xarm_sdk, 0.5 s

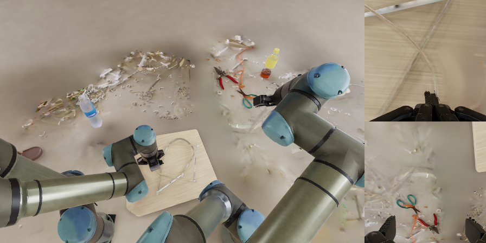R 373 -364 435, 49 -4 -87, -1 100 -5, 88. L 298 89 58, 7 2 -100, -42 91 -2, 2. Camera -93 -43 1004, 56 -1 -83, 1 -100 2
right.set_servo_cartesian([372.9, -364.4, 434.5, -177.0, 29.5, -178.1])
right.set_gripper_position(850)
left.set_servo_cartesian([298.4, 89.1, 58.4, -179.1, 4.2, -155.3])
left.set_gripper_position(23)

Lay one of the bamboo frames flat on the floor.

left.set_servo_cartesian([298.2, 89.3, 106.5, -179.0, 4.2, -155.4])
left.set_gripper_position(2)
